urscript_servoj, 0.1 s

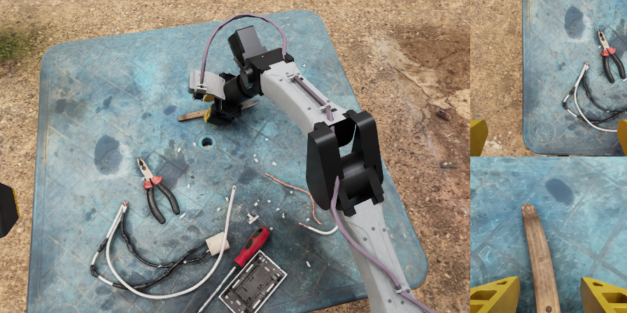R joints 12 155 137 -47 -35 -62, 566 -26 29, 22 64 -74, 97 -18 13, 42. L joints 13 77 99 -84 7 12, 275 299 319, 47 0 -88, 1 -100 0, 94. Camera 99 3 698, 44 -9 -90, -20 -98 0
servoj([0.2128, 2.7095, 2.3922, -0.8133, -0.6076, -1.0796]) # right
rq_move(140) # right
servoj([0.2340, 1.3422, 1.7214, -1.4658, 0.1150, 0.2119]) # left
rq_move(0) # left

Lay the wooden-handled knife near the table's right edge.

servoj([0.2133, 2.7148, 2.3722, -0.8089, -0.5915, -1.0649]) # right
rq_move(141) # right
